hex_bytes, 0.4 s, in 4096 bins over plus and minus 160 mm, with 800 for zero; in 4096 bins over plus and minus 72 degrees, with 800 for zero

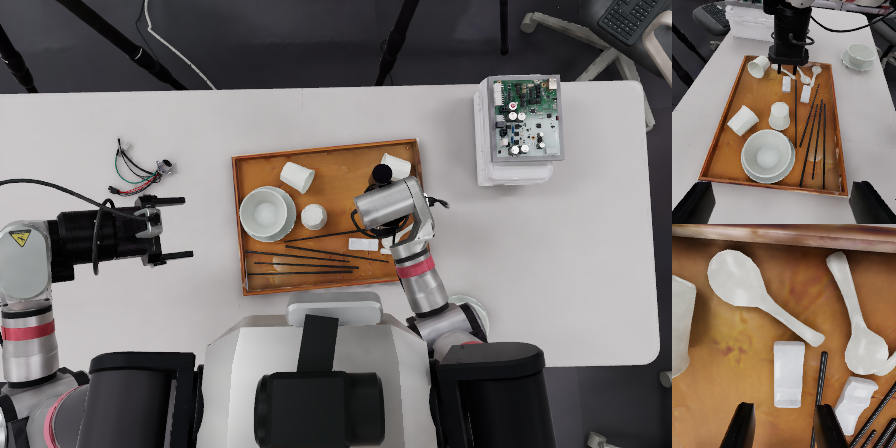R 97 1037 79, 1 100 0, 15 0 -99, 38. L -290 806 32, 81 57 12, 19 -7 -98, 88. Camera 1106, 0 100 5, 100 0 0

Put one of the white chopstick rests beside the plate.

7FB80385E8008008008D9800800800800800800000
